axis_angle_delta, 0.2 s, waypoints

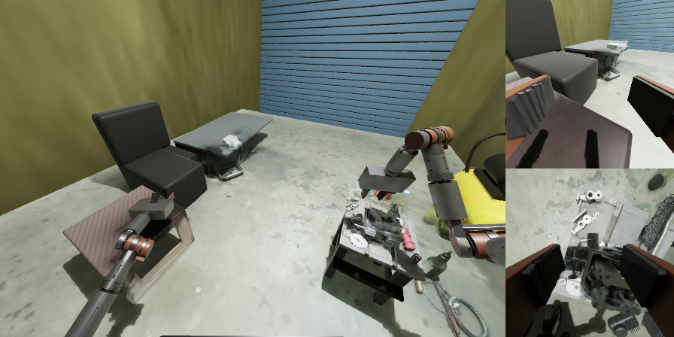R 667 -491 145, 22 -5 -97, -19 -98 1, 54. L 752 429 52, 98 1 -22, 1 -100 0, 72. Base. Camera 147 0 638, 82 0 -57, 0 -100 0

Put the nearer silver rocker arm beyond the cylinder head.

right position: 4.0 -0.3 -3.9; rotation: 0.12 0.24 -0.96 36.7; gripper: 4.1
left position: 0.0 0.0 0.0; rotation: -0.72 0.69 -0.02 0.3
base: 0.0 0.0 0.1
